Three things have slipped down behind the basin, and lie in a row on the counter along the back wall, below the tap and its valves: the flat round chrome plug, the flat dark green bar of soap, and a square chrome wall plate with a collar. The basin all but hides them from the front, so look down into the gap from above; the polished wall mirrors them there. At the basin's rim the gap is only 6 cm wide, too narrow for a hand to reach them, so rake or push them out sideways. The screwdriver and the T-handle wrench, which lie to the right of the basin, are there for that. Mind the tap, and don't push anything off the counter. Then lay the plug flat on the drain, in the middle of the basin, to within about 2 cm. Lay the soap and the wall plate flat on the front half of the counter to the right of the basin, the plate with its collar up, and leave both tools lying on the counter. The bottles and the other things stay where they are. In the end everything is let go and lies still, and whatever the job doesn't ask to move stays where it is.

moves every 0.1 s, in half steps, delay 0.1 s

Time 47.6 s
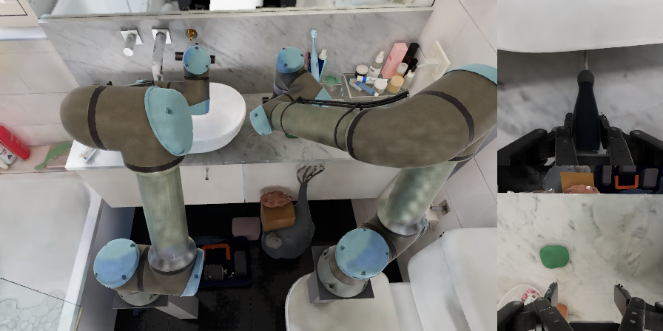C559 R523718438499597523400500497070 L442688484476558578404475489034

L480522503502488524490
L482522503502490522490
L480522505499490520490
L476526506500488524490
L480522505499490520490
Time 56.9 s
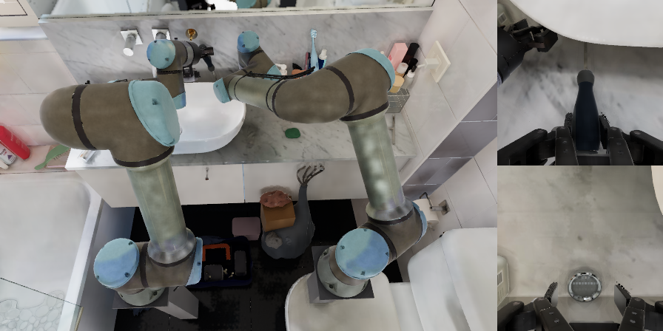C559 R494738485499597523400500497070 L454685485525559576404524513034

hold
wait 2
R500510506
R503522510
R503532514
R503532512
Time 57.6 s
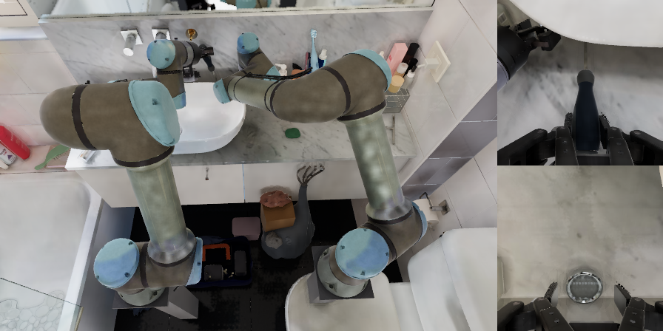C559 R494741486499597523400500497070 L454685485525559576404524513034

R501518508
R500512504
R500510502
R500510502500500500460
R500506500500500500460
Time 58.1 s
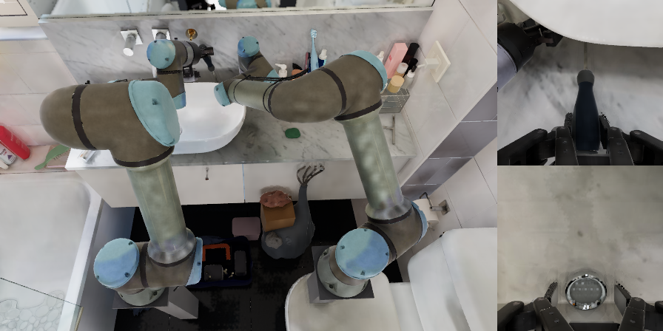C559 R494745487499597523400500497070 L454685485525559576404524513034

R500502500500500500460
R500500500500500500460
R500500500500500500460
R500500500500500500460
R500500500500500500460
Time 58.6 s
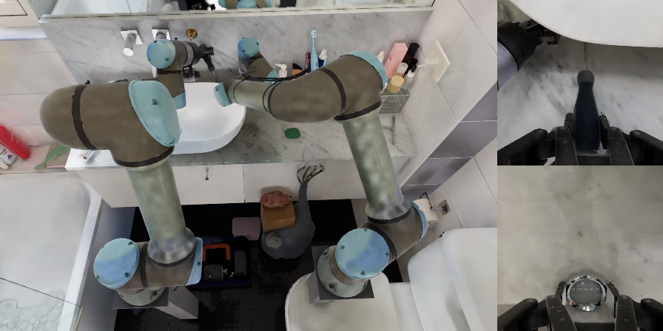C559 R494745487499597523400500497051 L454685485525559576404524513034

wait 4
R501456490
R500412478
R502390466
R501404460
R504414440
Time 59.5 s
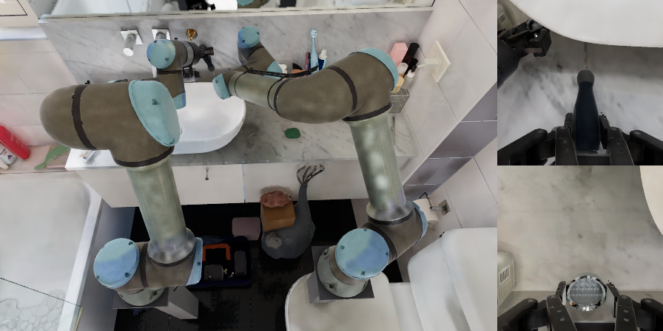C559 R495730482499597522400500497051 L454685485525559576404524513034

R505410423
R506410409
R508412409
R507430423
R506444441
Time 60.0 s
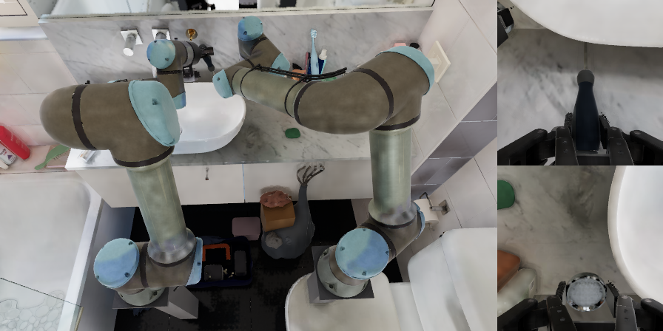C559 R496711464499597522400500497051 L454685485525559576404524513034

R502472470
R501486488
hold
hold
R532488496
R617462480
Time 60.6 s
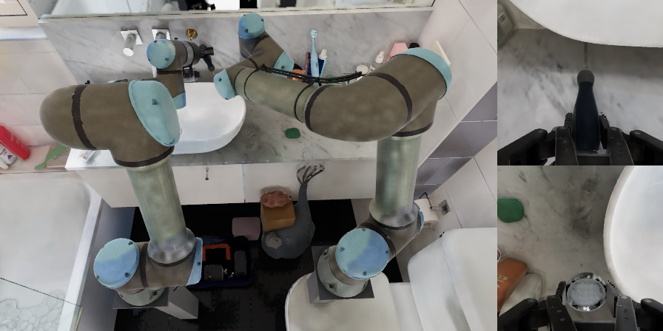C559 R497707460499597523400500497051 L454685485525559576404524513034

R721432448
R788420408
R693448428
R680460413
R662472406
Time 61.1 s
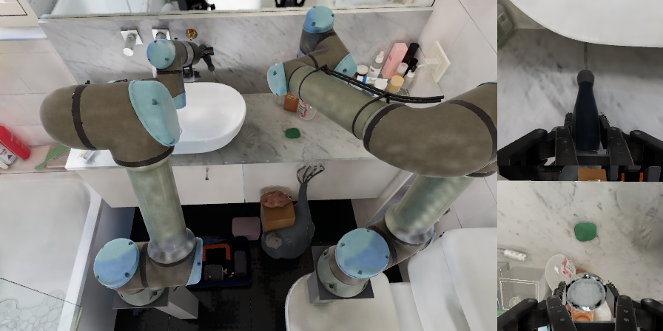C559 R541695447499597523400500497051 L454685485525559576404524513034

R663472398
R571490449
R517498487
hold
hold
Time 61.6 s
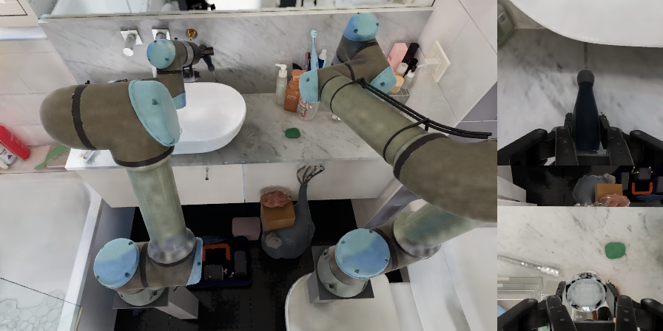C559 R563691434499597523400500497051 L454685485525559576404524513034

hold
L498504500499492516490
L494508500498486530490
L494514502497480540490
L492516503497482540490
L490518503499482536490
L484514501500486534490
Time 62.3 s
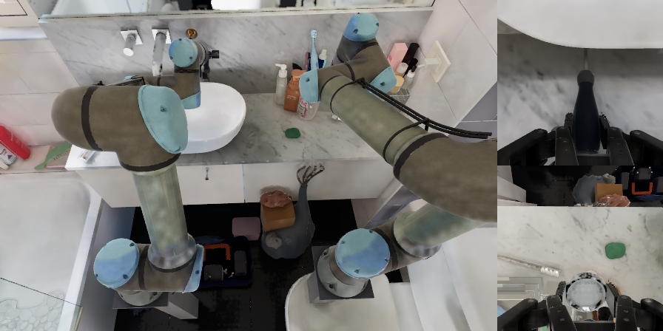C559 R563691434499597523400500497051 L452688485498564577400497500034

L476512500502486532490
L472512498500486532490
L476510498502488526490
L476510498502490524490
L476512500502490526490
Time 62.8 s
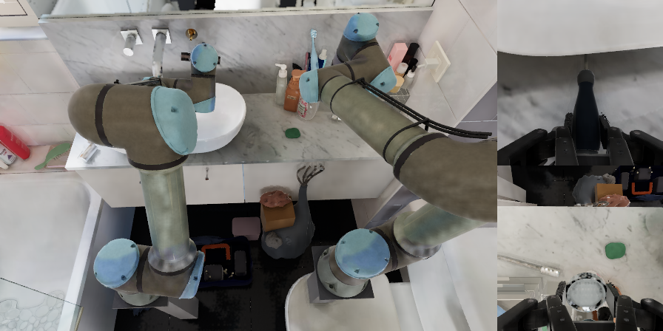C559 R563691434499597523400500497051 L447690485478561576403477490034

L472518498502488528490
L472516502502488526490
L470516502502488524490
L478512502501490520490
L476506500503492516490
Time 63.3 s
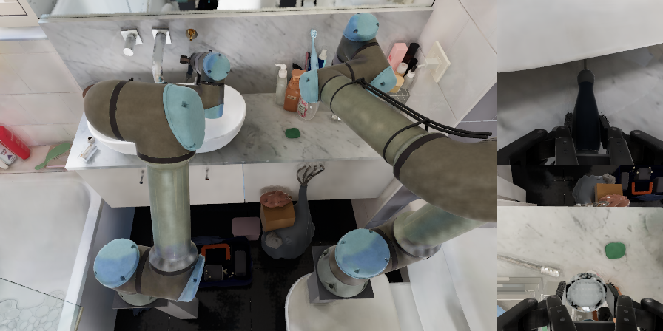C559 R563691434499597523400500497051 L440694485458553574412457481034

L474500500505492514490
L468494500505492512490
L468492500505492510490
L468488498505492508490
L468490498505492508490
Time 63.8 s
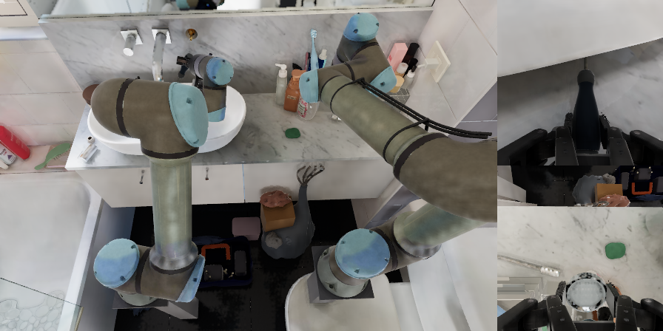C559 R563691434499597523400500497051 L434693485450547573417451475034

L466494498507490508490
L466498498509488507490
L466502498509486507490
L474500498506490506490
L472504500506490506490
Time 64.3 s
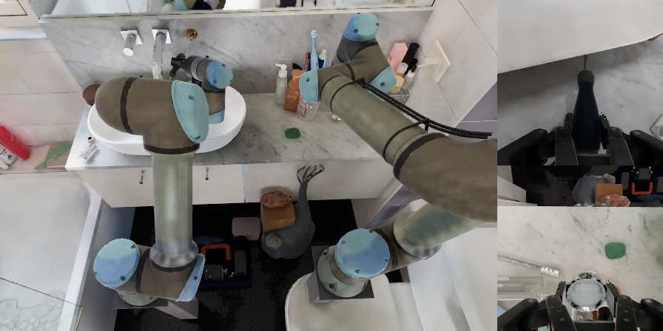C559 R563691434499597523400500497051 L426693484441539570423448464034

L470504500508490505490
L466508498509488507490
L468506498511488507490
L470512498509488507490
L472516500506490506490
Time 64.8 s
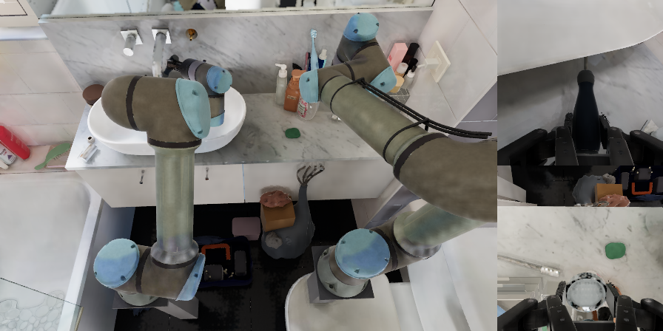C559 R563691434499597523400500497051 L419694484433531567429447454034

L478524500504494504490
L482526499
L486530499502496502490
L488522499
L494522498
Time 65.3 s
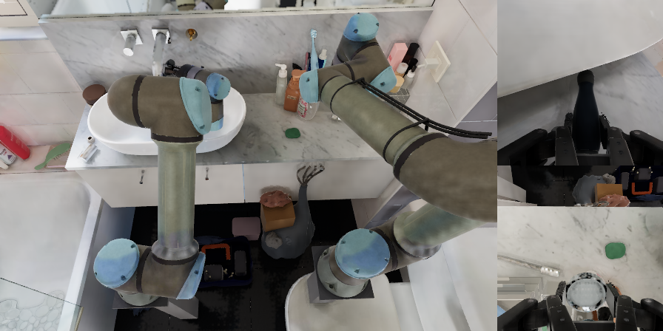C559 R563691434499597523400500497051 L415700484430529565432446450034

L496518500
L500520500
L500516500
L514506501498504498490
L526500502496508496490
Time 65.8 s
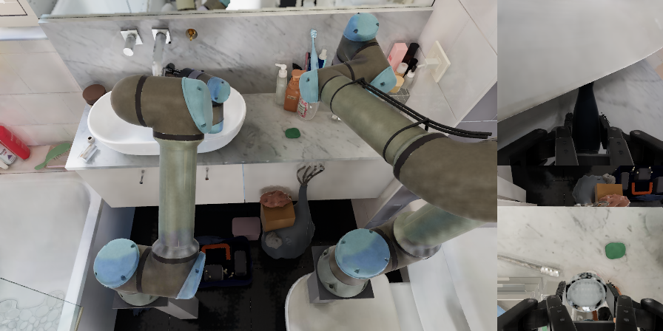C559 R563691434499597523400500497051 L415703484430529565432446450034

L534494502492512495490
L534490502491512493490
L534490500491512493490
L528492500496510494490
L528494500494510496490
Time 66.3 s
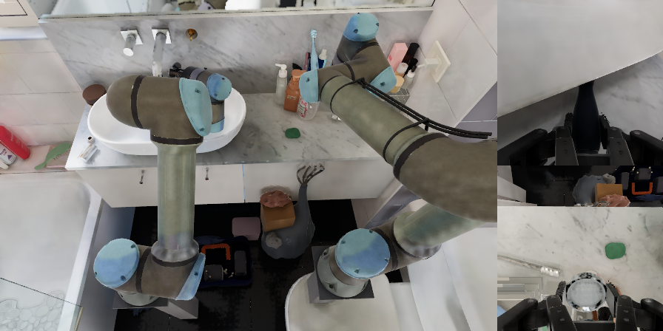C559 R563691434499597523400500497051 L422703484437536569425447460034

L530494502494510494490
L534492504492510495490
L534490504493510492490
L534492502492512495490
L536490501493512492490
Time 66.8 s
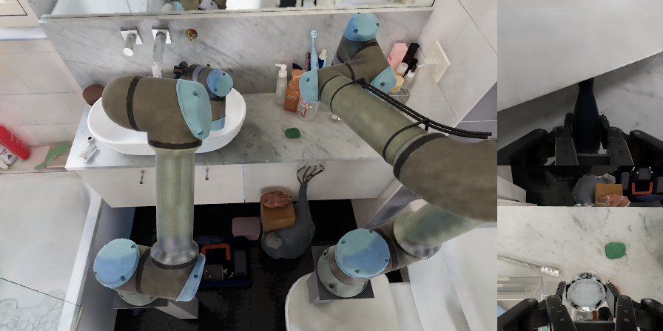C559 R563691434499597523400500497051 L428702485444543571420448469034

L534492502494510494490
L534490502495508492490
L534490502497506492490
L534488502497506490490
L534490502497506492490
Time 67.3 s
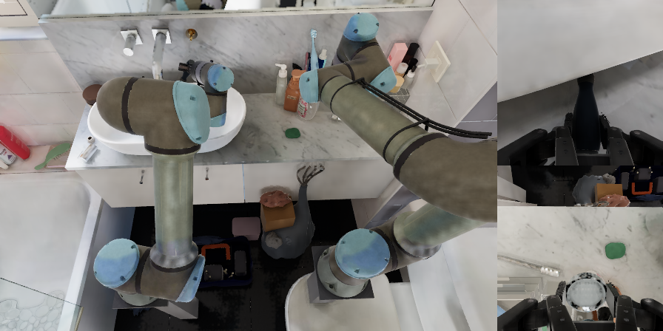C559 R563691434499597523400500497051 L436701485452549573416452477034

L534488502497508492490
L536488503497508492490
L534488504497506492490
L534488502497506490490
L534488502497506490490
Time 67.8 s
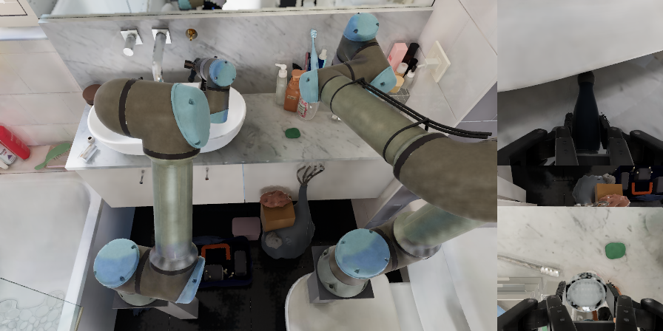C559 R563691434499597523400500497051 L444699485459554574412457483034

L534488502497506488490
L534490502499506490490
L534488502499506488490
L530488502499506492490
L528488502499504490490
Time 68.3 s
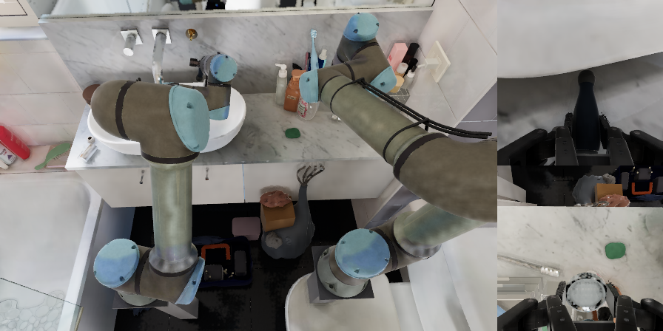C559 R563691434499597523400500497051 L451698486467558574408464488034

L530488502499504488490
L534486502499504484490
L536486501499506484490
L534486500501506484490
L524490500501504488490
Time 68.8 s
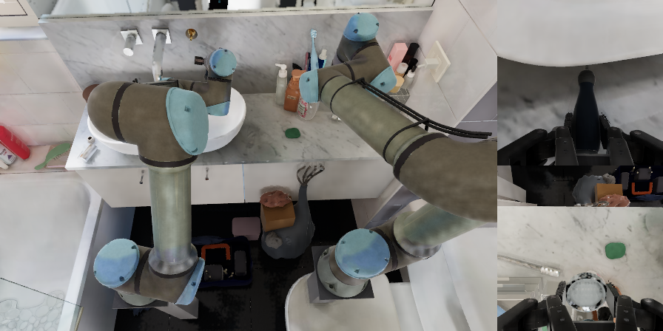C559 R563691434499597523400500497051 L459696486478562575404475492034

L522490500499504490490
L526494502499504490490
L534490502499504486490
L532490502501504486490
L532492502499504488490
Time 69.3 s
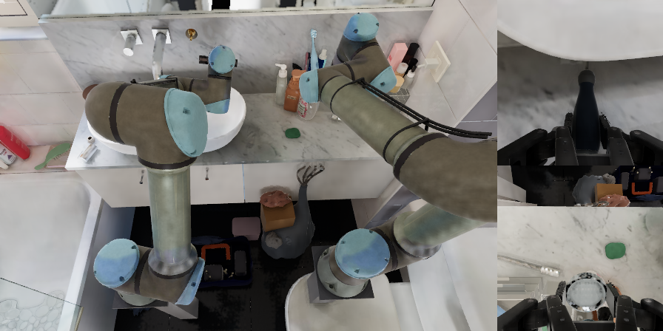C559 R563691434499597523400500497051 L465695486486565575401484495034

L532494502501504492490
L534494502501504492490
L536496501501504492490
L536498501499504492490
L536498501499504492490
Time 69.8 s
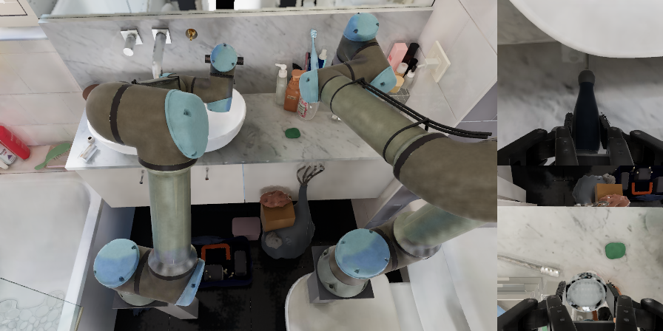C559 R563691434499597523400500497051 L472694486493565576400491498034

L534498502499504492490
L534498502499504492490
L534500502500504494490
L536500501500504494490
L536500501499504492490
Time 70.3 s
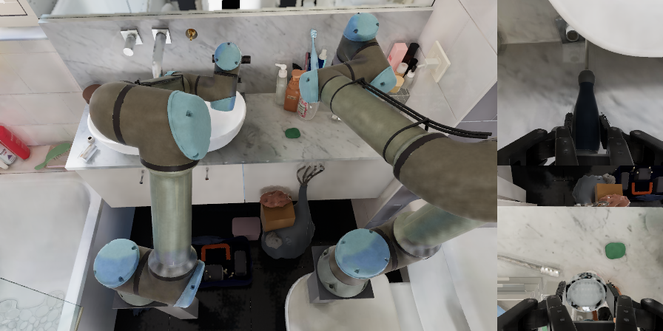C559 R563691434499597523400500497051 L479694487498565576400496501034

L536500501499504492490
L524500500500502494490
L518500501
L512500501500500498490
L506490502
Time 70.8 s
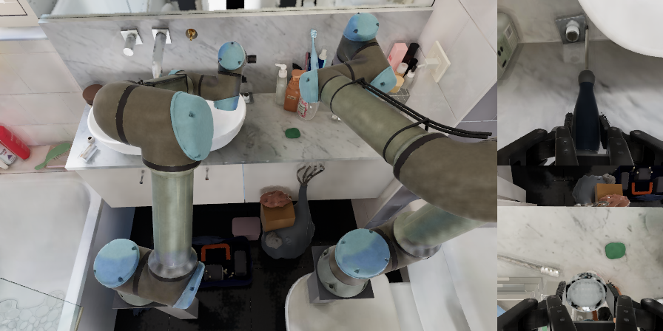C559 R563691434499597523400500497051 L485694487503566575400501503034

L496482500502500500490
L494450500
L498424500500498500490
L506426498496494496490
L512446493491492493490
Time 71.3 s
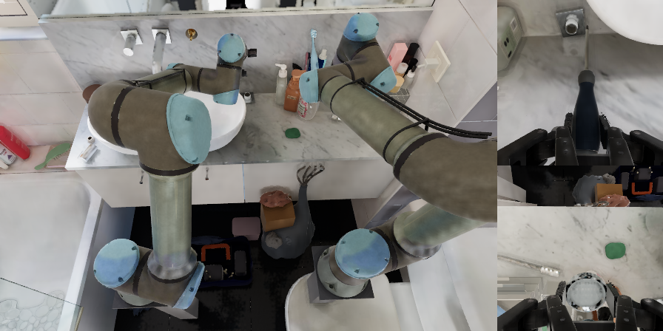C559 R563691434499597523400500497051 L485685487502566575400501502034

L523458486485486485490
L529456480481480481490
L529462480481480481490
L521472484485484487490
L512484493493492492490
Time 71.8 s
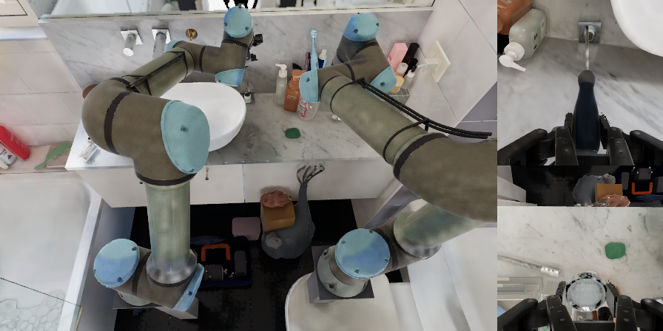C559 R563691434499597523400500497051 L490677483502576565401512488034

L506490496
L500494498
L500496498
L500496500
L500496500
L500496500
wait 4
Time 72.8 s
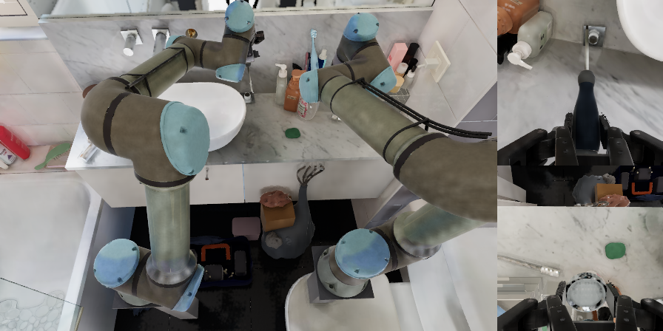C559 R563691434499597523400500497051 L490675483502576565402514487034

L504502496498498498490
L509512485495496492490
L518528471491490485490
L525544454488486477490
L532558438484480471490
L537566423480474467490
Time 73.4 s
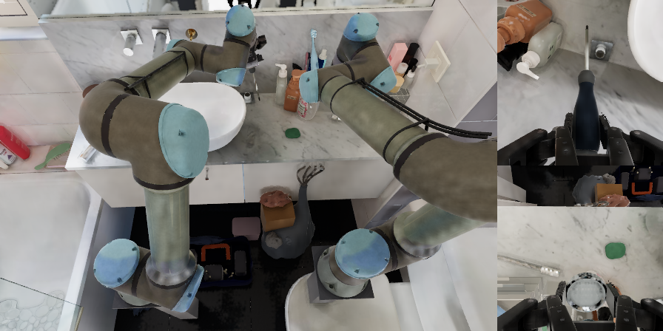C559 R563691434499597523400500497051 L494682475506580560406525477034

L540574411475470464490
L541578401471466462490
L540580391469464460490
L540576385467462462490
L538576383465460464490
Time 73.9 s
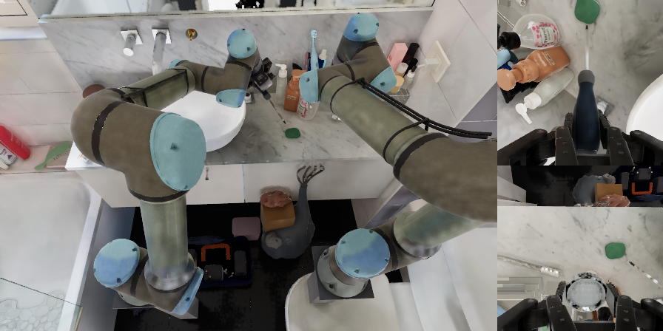C559 R563691434499597523400500497051 L503699453518588544427542446034

L534570383464460468490
L528566388464460472490
L525556394468464476490
L519550404471468480490
L516540419475474484490
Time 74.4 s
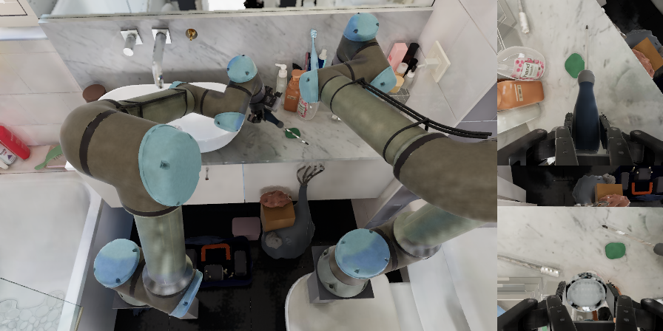C559 R563691434499597523400500497051 L510713428527592527457537418034

L510530439481480489490
L507518461487488493490
L503508484494494496490
L502504494
L500504498
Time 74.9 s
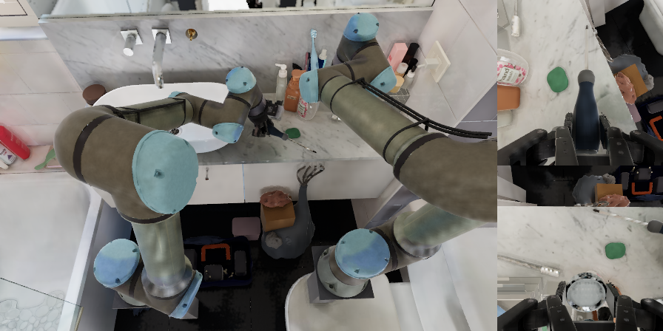C559 R563691434499597523400500497051 L511717420529593521467531411034

L500504498
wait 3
L504514498496494494490
L510524495489486489490
L512530493485480483490
L508520495491486489490
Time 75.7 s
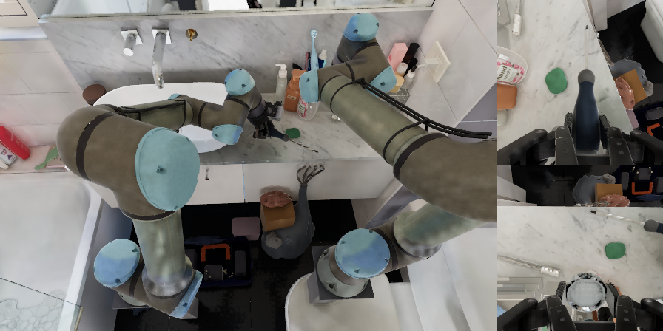C559 R563691434499597523400500497051 L513720419533592519475528407034

L508520495491488489490
L510524495489486489490
L513530491485480483490
L514530493485480483490
L514530493485480483490
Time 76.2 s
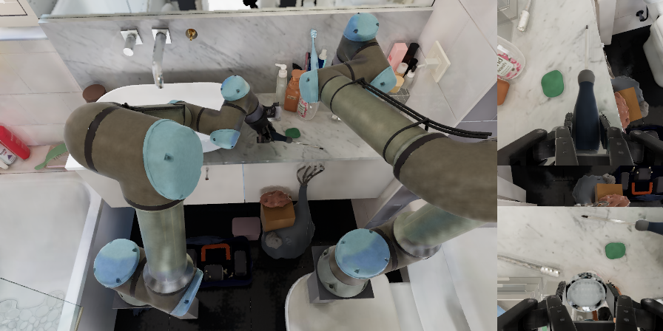C559 R563691434499597523400500497051 L515725418541590515490521403034

L512530493485480483490
L508520495491488489490
L508520495491488489490
L510522495489486487490
L512530493485480483490
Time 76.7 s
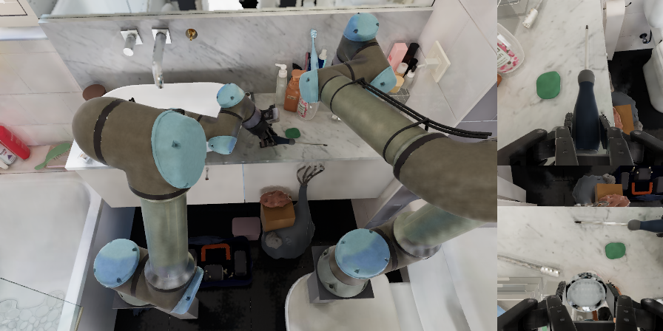C559 R563691434499597523400500497051 L518731416549586513504512401034

L514530493485480483490
L514530493485480483490
L514530493485480483490
L508532495489486489490
L504534498494492494490
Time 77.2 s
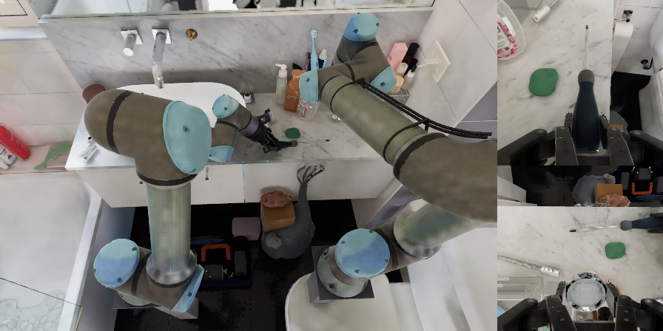C559 R563691434499597523400500497051 L521737415558580512520500402034

L502534500498496496490
L502530500
L500520500
L500510500
L500502500498500500521
